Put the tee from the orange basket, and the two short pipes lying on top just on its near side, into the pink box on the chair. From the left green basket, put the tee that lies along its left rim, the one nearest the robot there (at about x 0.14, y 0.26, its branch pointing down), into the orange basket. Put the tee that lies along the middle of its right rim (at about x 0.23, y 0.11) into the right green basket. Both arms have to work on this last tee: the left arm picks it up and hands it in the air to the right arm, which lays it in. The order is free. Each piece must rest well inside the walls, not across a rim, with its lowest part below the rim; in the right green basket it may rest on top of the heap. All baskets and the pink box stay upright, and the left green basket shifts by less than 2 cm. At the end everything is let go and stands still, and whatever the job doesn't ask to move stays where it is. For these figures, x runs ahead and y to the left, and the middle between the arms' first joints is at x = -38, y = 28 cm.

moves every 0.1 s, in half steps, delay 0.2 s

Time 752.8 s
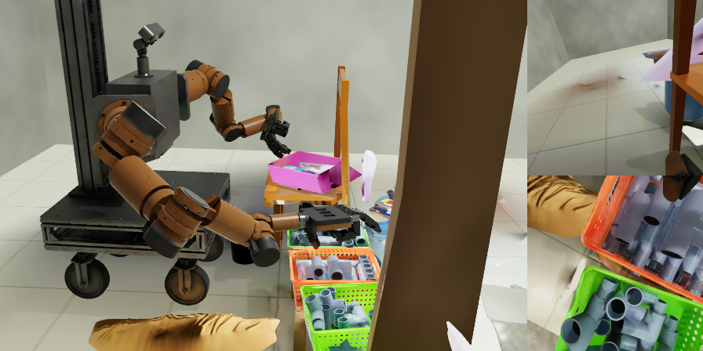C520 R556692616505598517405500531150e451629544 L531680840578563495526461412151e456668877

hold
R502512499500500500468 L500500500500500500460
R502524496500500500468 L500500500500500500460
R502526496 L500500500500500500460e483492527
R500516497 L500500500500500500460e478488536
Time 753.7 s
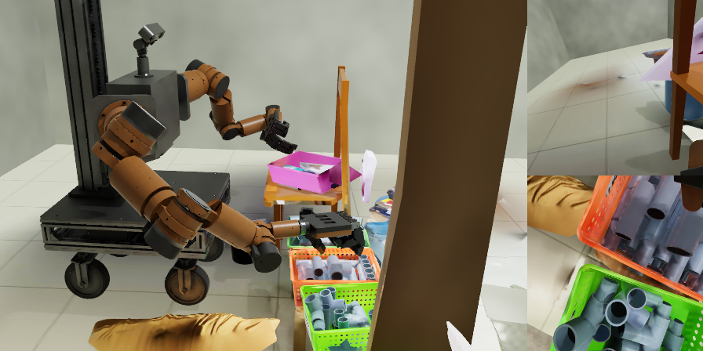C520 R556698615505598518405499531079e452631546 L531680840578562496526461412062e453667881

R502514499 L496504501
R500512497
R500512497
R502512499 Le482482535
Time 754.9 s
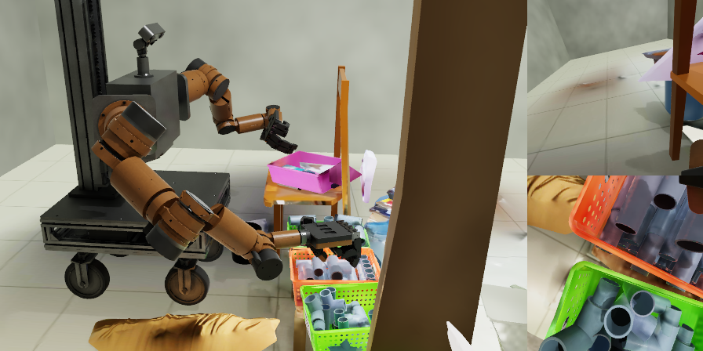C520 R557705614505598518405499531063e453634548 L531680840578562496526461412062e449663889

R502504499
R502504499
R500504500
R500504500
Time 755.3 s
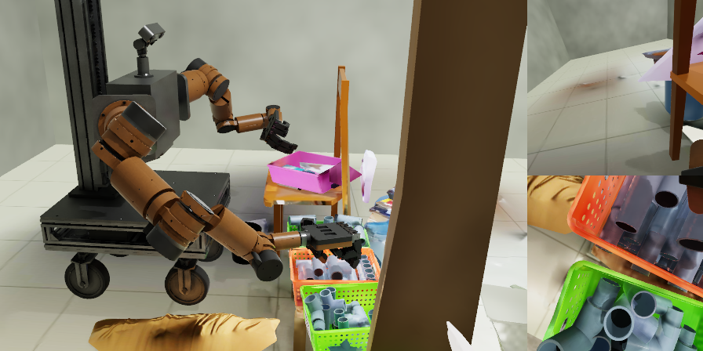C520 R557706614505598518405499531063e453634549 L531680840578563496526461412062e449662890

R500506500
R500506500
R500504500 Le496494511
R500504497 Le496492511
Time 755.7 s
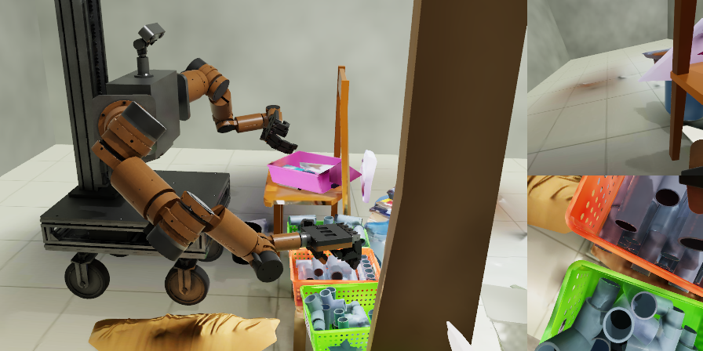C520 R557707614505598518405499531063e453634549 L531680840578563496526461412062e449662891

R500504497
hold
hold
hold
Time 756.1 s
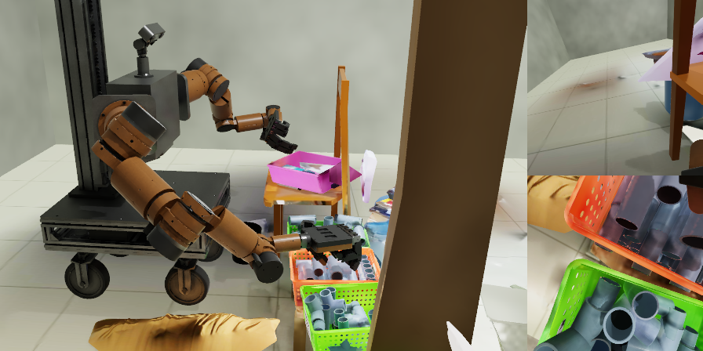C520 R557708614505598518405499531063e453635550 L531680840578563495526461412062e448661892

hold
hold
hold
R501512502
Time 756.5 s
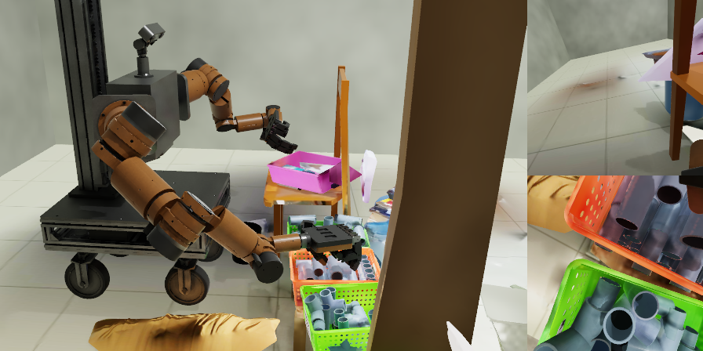C520 R557708614505598518405499531063e453635550 L531680840578563496526461412062e448661892

R501524502
R498528501
R500528503497502500500
R501516502
R498516501
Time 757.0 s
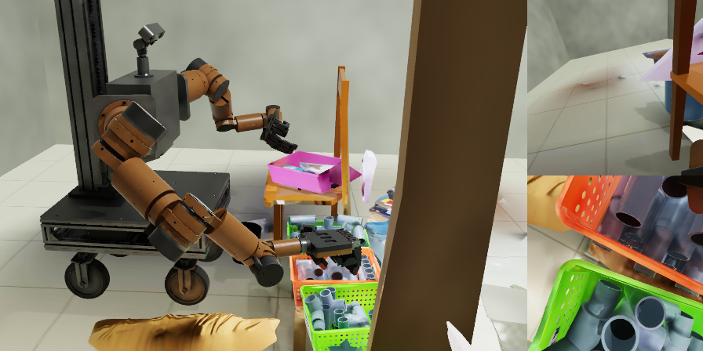C520 R558713614506598517405500531063e454638553 L531680840578563496526461412062e448661892

R500524500
R501528502
R501528502
R498516501
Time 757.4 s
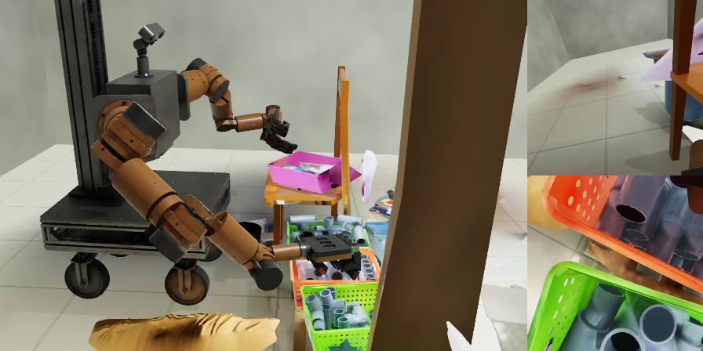C520 R558718614506598517405500532063e454640556 L531680840578563496526461412062e448661892

R498504501500500500469
R500500500500500500469
hold
hold
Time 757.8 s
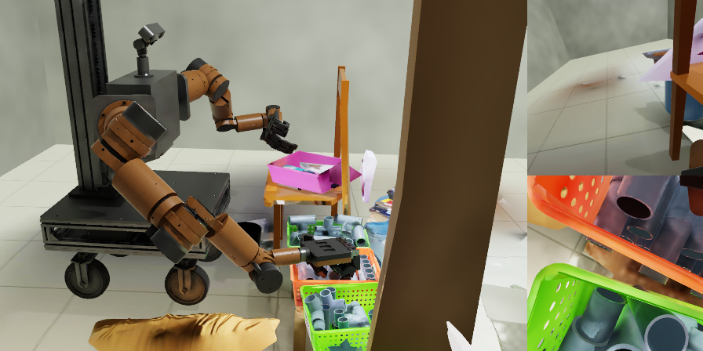C520 R557720614506598517405500531031e454641558 L531680840578563496526461412062e448661892

hold
hold
hold
R500488500
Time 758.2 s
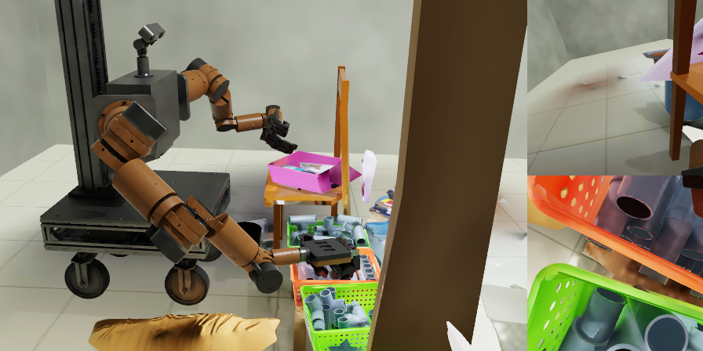C520 R557720614506598517405500531033e454641557 L531680840578563496526461412062e448661892

R500476500
R502474499
R502474499
R500474500
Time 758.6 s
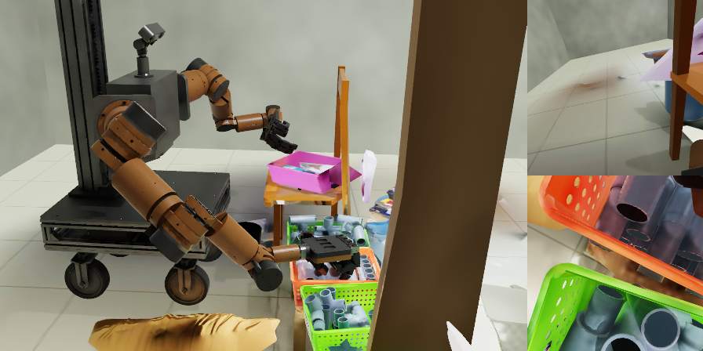C520 R557716614505598517405500531033e454639555 L531680840578563496526461412062e448661892

R500472500
R500474500
R501474502
R501474502
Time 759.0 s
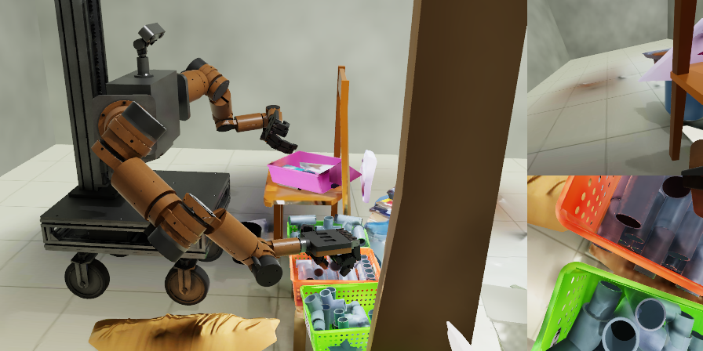C520 R557711614505598517405500531033e454637552 L531680840578563496526461412062e448661892

R502476499
R502488499
hold
hold
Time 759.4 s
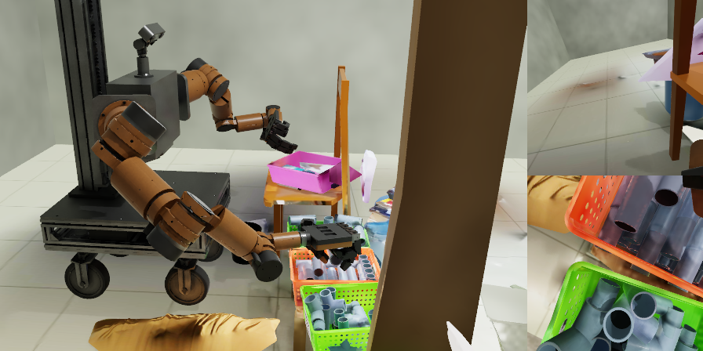C520 R558706614505598517405500531033e453635550 L531680840578563496526461412062e448661892

hold
L505492491e506500498
L525470464495502497500e521498494
L548442429488502489500e541496487
L561412401484504487500e558492479
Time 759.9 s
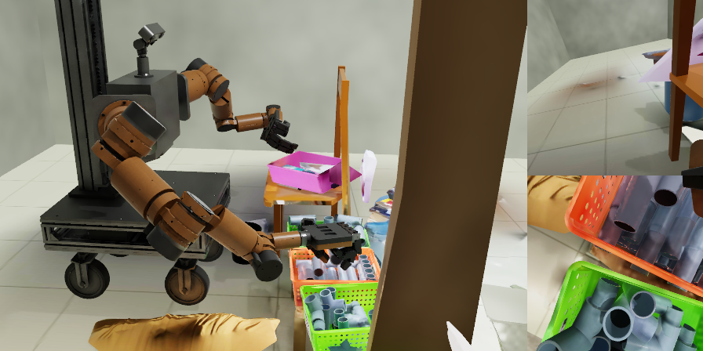C520 R558706614506598517405500531033e453635549 L533678837579562494525459412062e452661891

L563382378481506487500e575484475
L558356362479508487500e584476473
L540336356476510486500e588466472
L520322360476510489500e587456473
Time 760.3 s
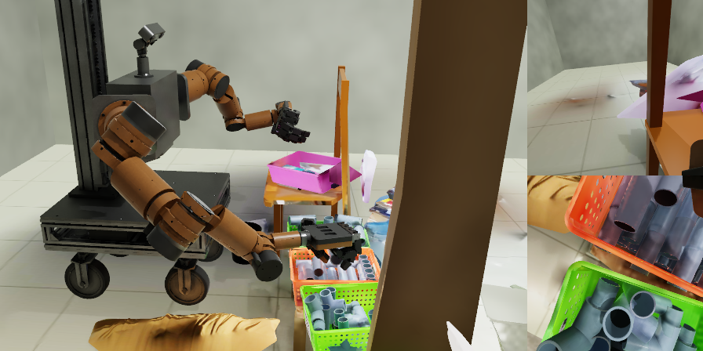C520 R558706614506598517405500531033e453635549 L547653811584552483518445419063e466657886

L497320368476512493500e584446473
L479324380478512495500e576440476
L463338398480512498500e566436482
L453358417484512500500e555436486
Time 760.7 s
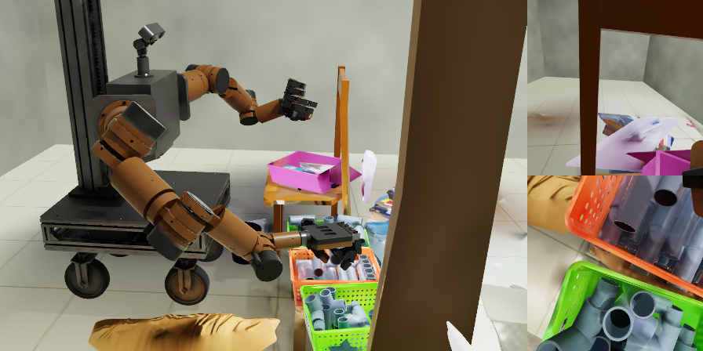C520 R558706614506598517405500531033e453635549 L548613781584543468509430430063e483646881

L452382436487510500500e544440490
L458408452491508502500e532450495
L465436467494504502500e522462495
L479464484e510478500
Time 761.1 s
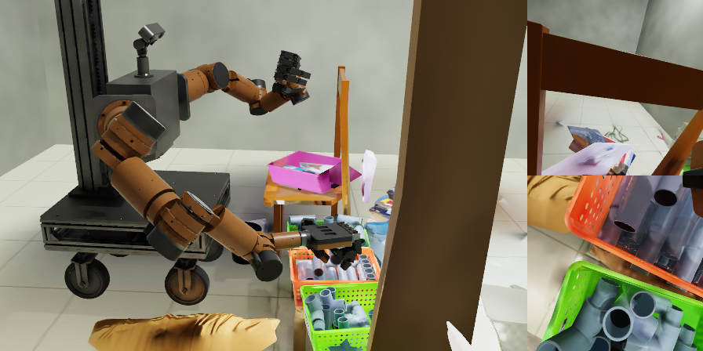C520 R558706614506598517405500531033e453635549 L538587766580541457506423436063e493635878

L492488494e504492499
hold
hold
hold
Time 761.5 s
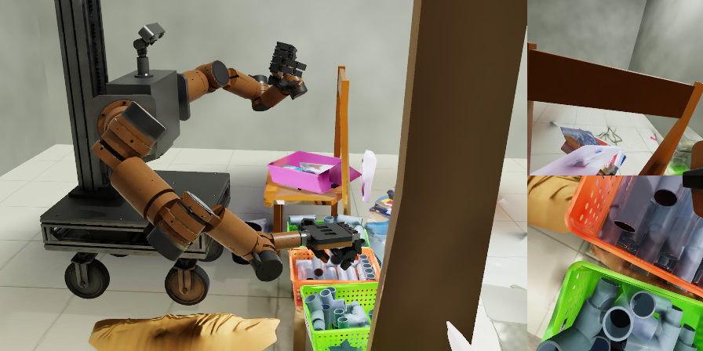C520 R558706614506598517405500532033e453635549 L535582764580540456505422438063e496631878

hold
L503504497500500503500e500502497
L514512489501496507500e501504492
L529524476500492513500e503506485
L538536464501488517500e503508479
L542548453504484520500e504508473
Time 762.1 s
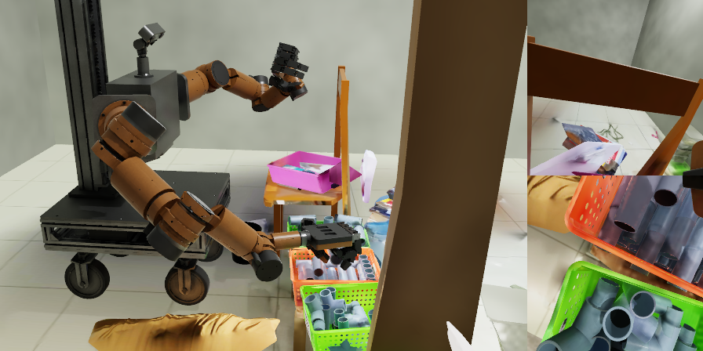C520 R558706614506598517405500532033e453635549 L539585761579545459512423438063e496632876

L541558443505482522500e505508468
L536566437505480522500e506508464
L527570432504480520500e507508461
L516570428504480517500e507504455
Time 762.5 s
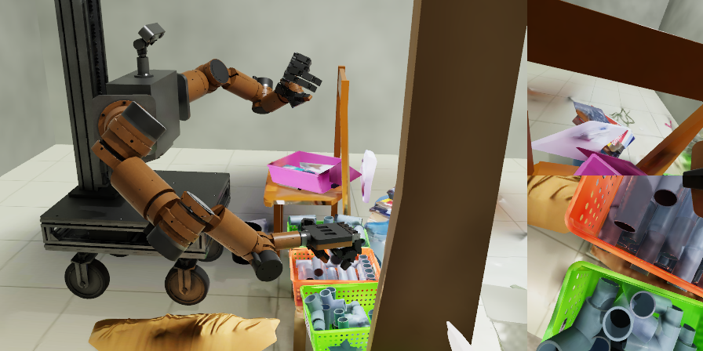C520 R558706614506598517405500532033e453635549 L548598749575560472534429439063e497633869

L505568424506482513500e510500453
L490562425506484508500e511496450
L477550428505484503500e509492451
L468540433503486497500e510488453
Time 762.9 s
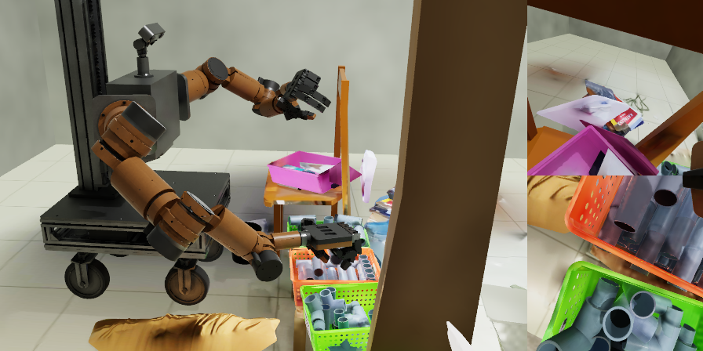C520 R558706614506598517405500532033e453635549 L550614733571569486551436443063e499633859

L463526440500490490500e509488454
L450518442498494491500e507490455
L449506451497496487500e507484458
L445500458495498488500e508484465
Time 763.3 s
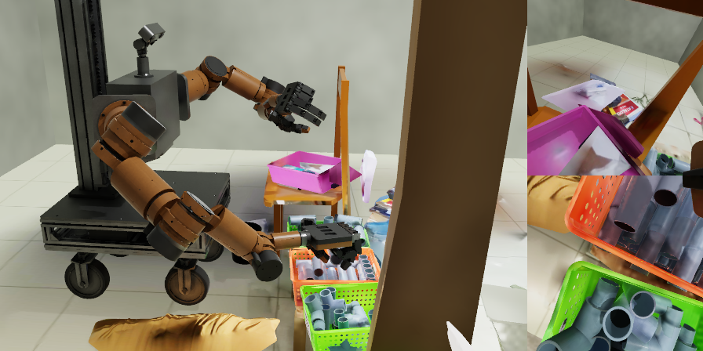C520 R558706614506598517405500532033e453635549 L543621720576565493553433448063e501631850

L452494467494498487500e506484469
L456494474494502489500e505486478
L468492483497502490500e503490485
L481496490498502494500e502494490
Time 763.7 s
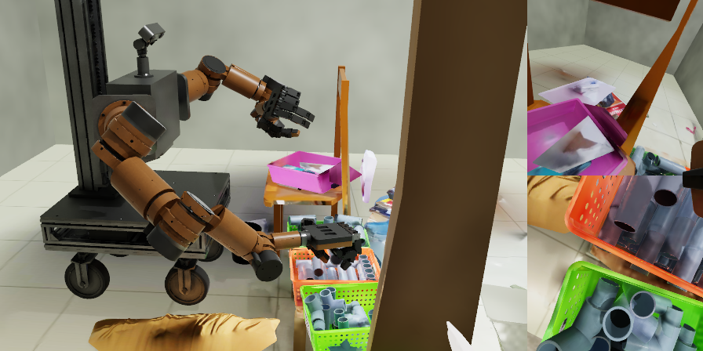C520 R558706614506598517405500532033e453635549 L532620713581558491547426451062e502628843

L492498496e500498497
hold
hold
hold
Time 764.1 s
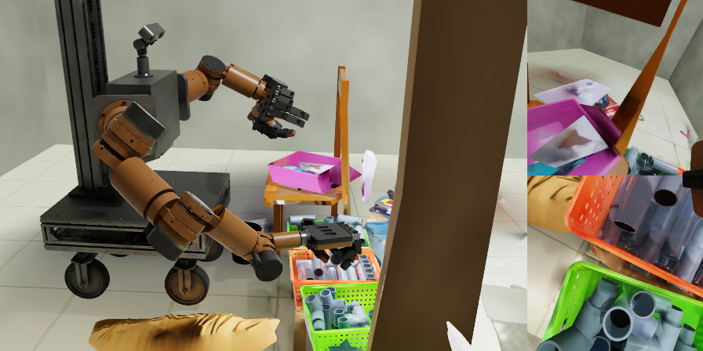C520 R558706614506598517405500532033e454635550 L530619711583556490545425452062e502627842

hold
R500480547513498500500e506504511
R495422664548494502500e521518542
R478348776584488508500e537532576
R480398677553490505500e522520552
R462370678559488509500e522520562
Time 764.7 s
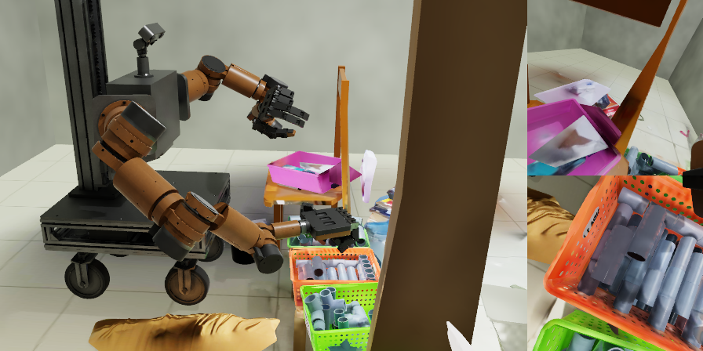C520 R556688648501586552404486525033e457638558 L530619711583556490545425452062e502627842

R432286755593482519500e531526598
R453368647553486511500e519514562
R456396598539488510500e512506547
R455390596544490513500e512506550
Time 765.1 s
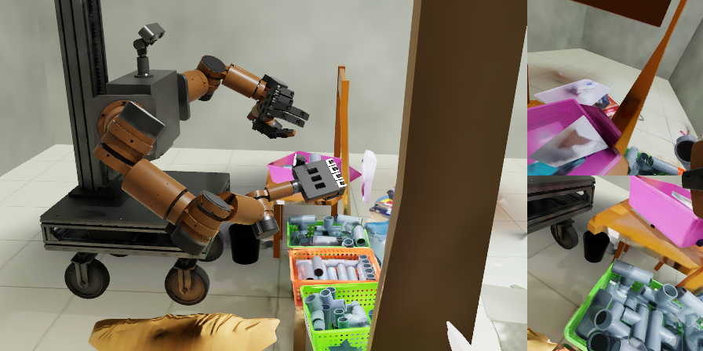C520 R546659685488554583404471505033e462642573 L530619711583556490545425452062e502627842

R476450546518494506500e505504525
R495492507
hold
hold
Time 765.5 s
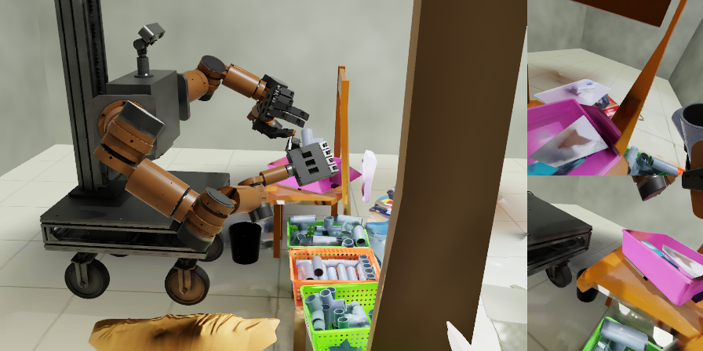C520 R541645697482537591406466495033e464643579 L530619711583556490545425452062e502627842

hold
L511506501
L521512501
L521512501
L521512501
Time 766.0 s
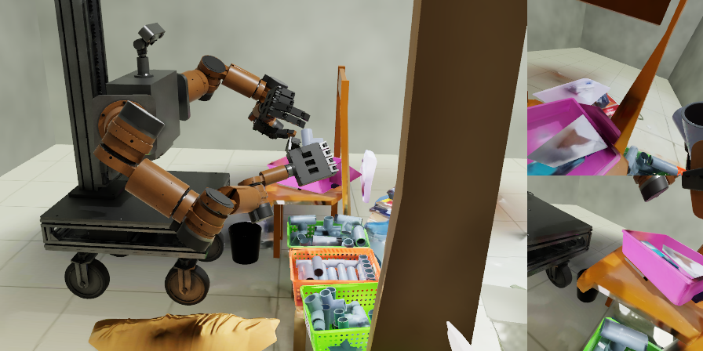C520 R541645697482537591406466495033e464643579 L532621711582556490545425452063e502627842

L523512499
L526512500e496510501
L520510499e496512501
L518512500503498500500
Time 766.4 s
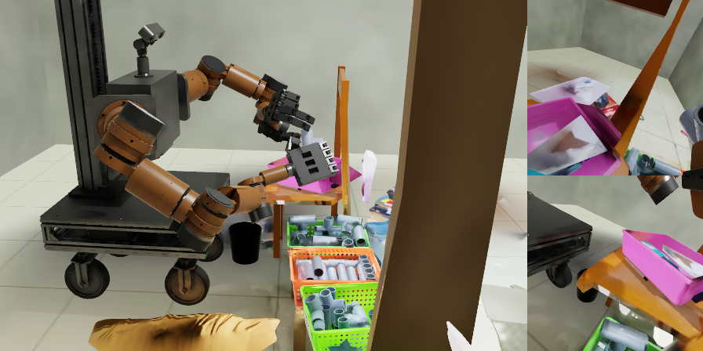C520 R540645697482537591406466495033e464643579 L536623711582556489545425452063e502627843

L518512500
L517510499
Re493510504 L513506500
Re493510504 L506502501
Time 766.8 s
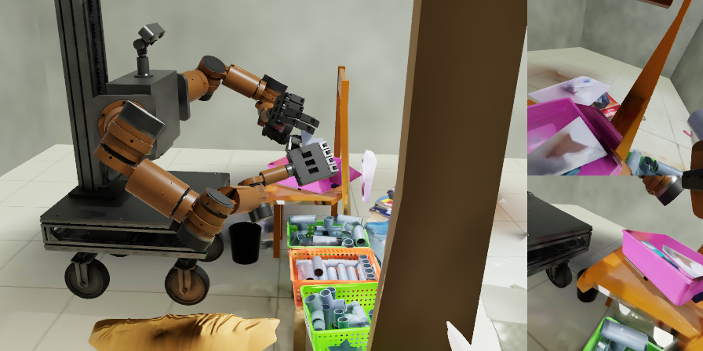C520 R540645697482537591406466495033e464643579 L540626711582556491546426451063e502627843

hold
L500500500500500500472
L500500500500500500472
hold
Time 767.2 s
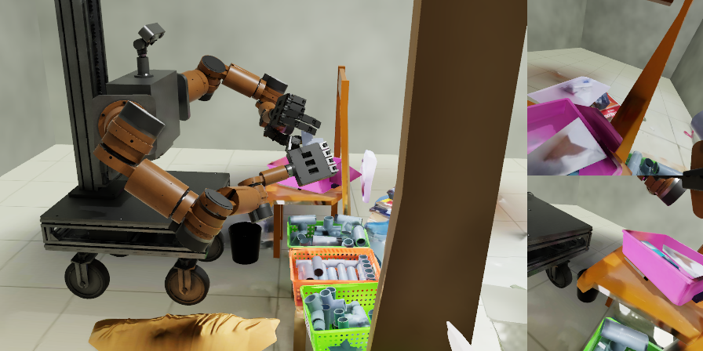C520 R540645697482537591406466495033e463644579 L541626711582556491545426451040e503627843

hold
hold
hold
hold
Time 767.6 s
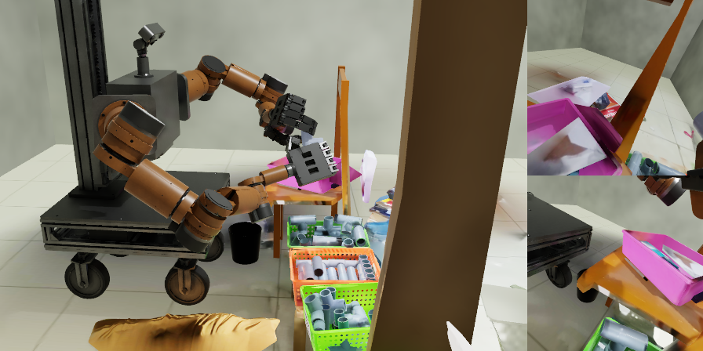C520 R540645697482537591406466495033e463644579 L541626711582556491545426451036e503627843

R500500500500500500526
R500500500500500500526
R500500500500500500507
hold
hold
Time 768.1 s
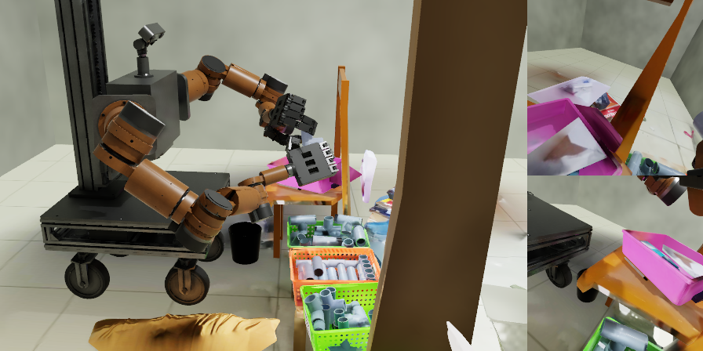C520 R541645697482537591406466495059e463644579 L541626711582556491545426451036e503627843

hold
R501498494 L501496502
R503494487 L501496504
R503494485 L498496504e495514504
R503496487 L500496503e494516502
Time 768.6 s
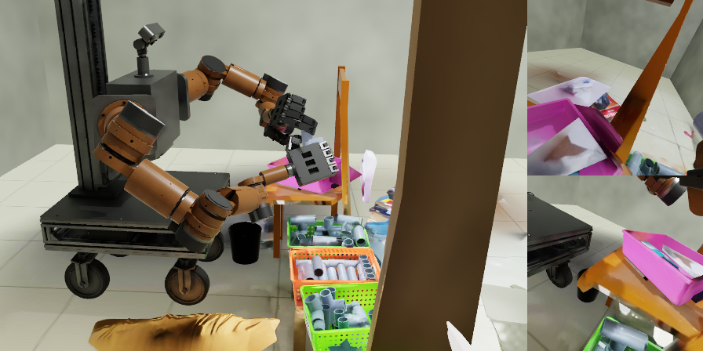C520 R541644696482537591406466495059e463644578 L541626711582556491545426451036e503627843

R502496490 L500496503
R501496492 L500496503
R501496492
R501496492 L500498503
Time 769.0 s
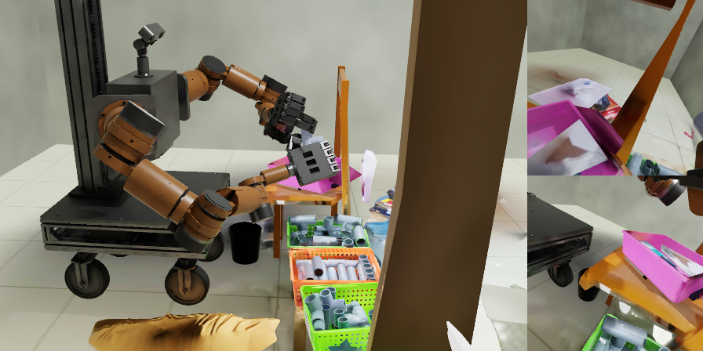C520 R541643694482537591406466495059e463644576 L541625712582556491545426451036e502628844

R502498493
R501498494 L500498500
R501498494 L500498500
R501498494 L500498503
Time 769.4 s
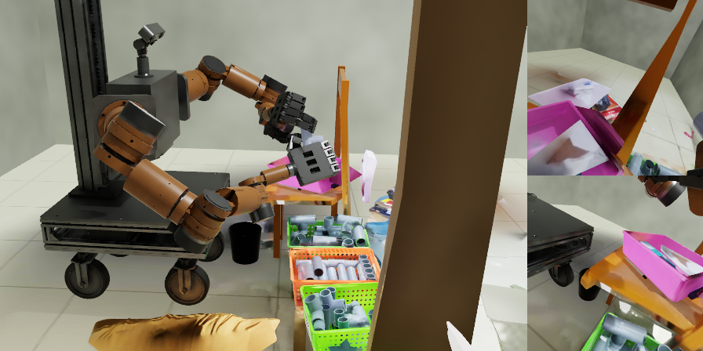C520 R541643692482537591406466495059e462643574 L541625712582556491545426451036e502628844

R501498494
R501498494 L498498501e496512501
R502498496 Le496512501
R502498496
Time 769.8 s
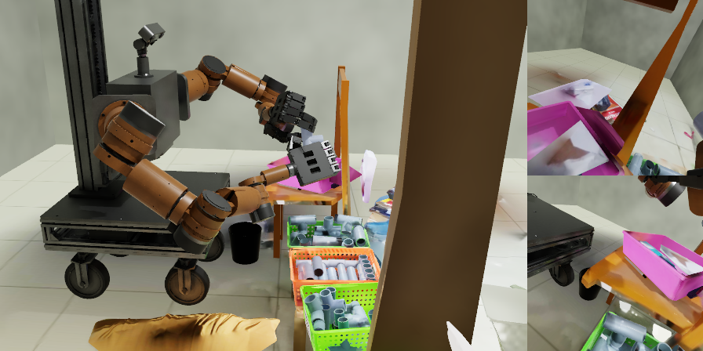C520 R541642691482537591406466495059e462643573 L540624712582556491545426451036e502629844

R501498494 L501498502
R501498494
R502498496
R500498497 L498498501
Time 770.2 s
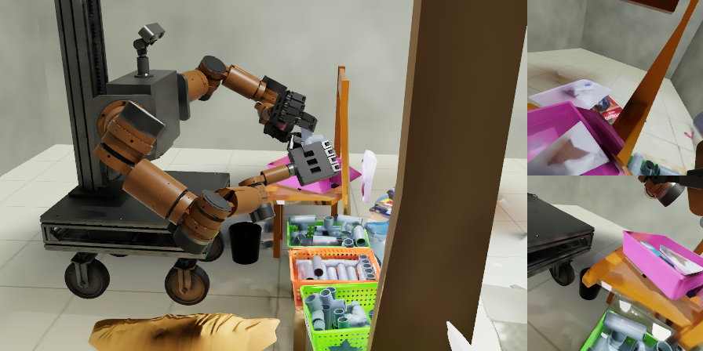C520 R542642690482537591406466495059e462643572 L541624712582556491545426451036e502629845

R499498496
R501498494
R502498496 L501498502
hold
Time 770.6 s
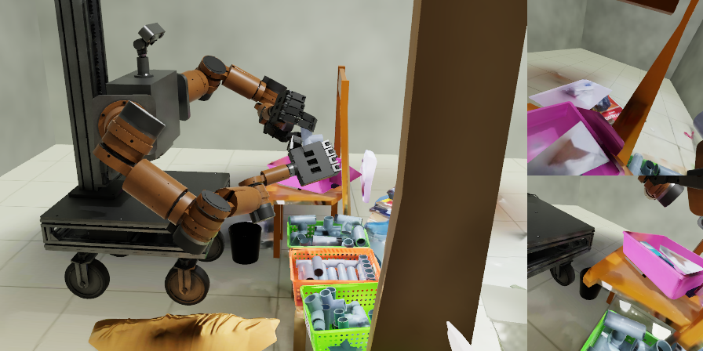C520 R542641689482537591406466495059e462642572 L540624713582556491545426451036e502630845

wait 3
R499506498495498497500e501496494
R492526491481494490500e503484482
R488558476462488482500e505470462
R490592454445484478500e505456449
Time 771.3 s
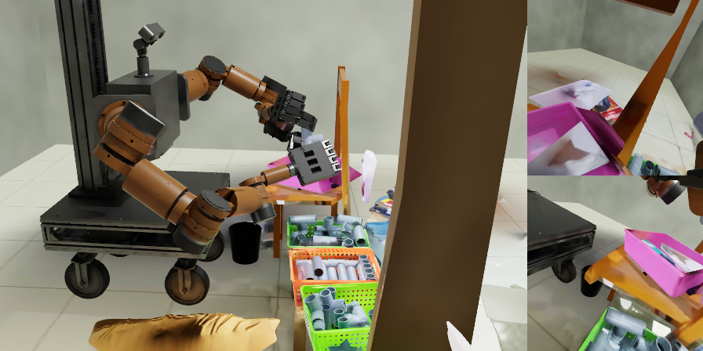C520 R541644688481544588405469495059e462640568 L540624713582556491545426451036e502630845

R497624420435484478500e500448440
R504650378425486481500e494442435
R512662335419490486500e487440433
R515656301420494491500e481442436
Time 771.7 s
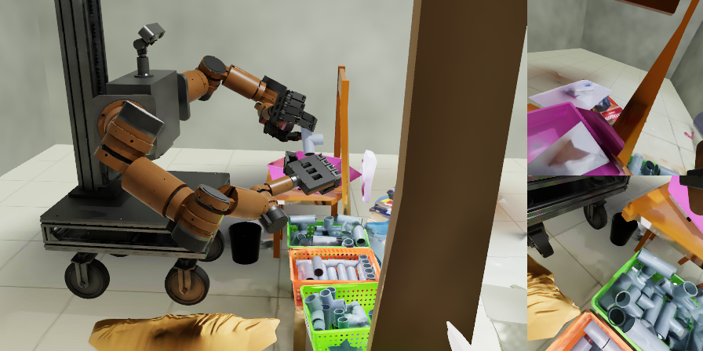C520 R539671671482583552402482494059e462630557 L540624713582556491545426451036e502630845

R513636282427498496500e476446442
R509606291438502500500e475454451
R504572328453504502500e479468465
R500536396473504502500e486482480
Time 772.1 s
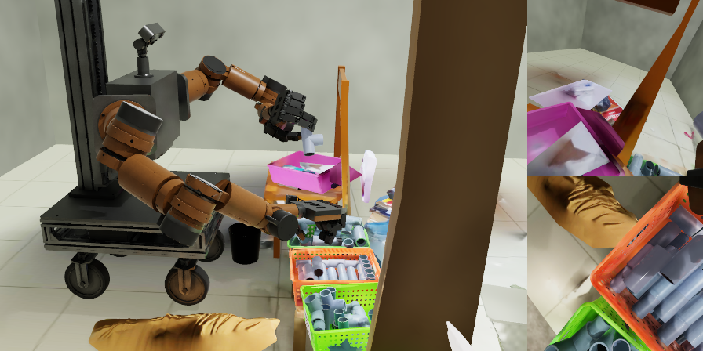C520 R541702626484599498401484501058e458619545 L540624713582556491545426451036e502629845

R502510462490502500500e495492494
R501502494
hold
hold
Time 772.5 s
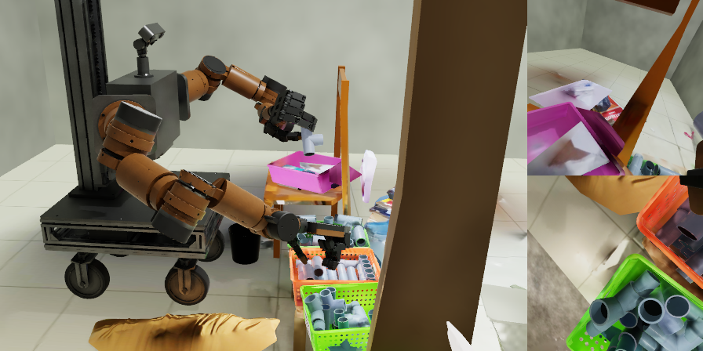C520 R541707613483598487402483505058e456616542 L540624713582556491545426451036e502629845

hold
L501504502500502503500e503496503
L507514505505502512500e504492507
L516522510511504522500e506490513
L515530516509508534500e506486521
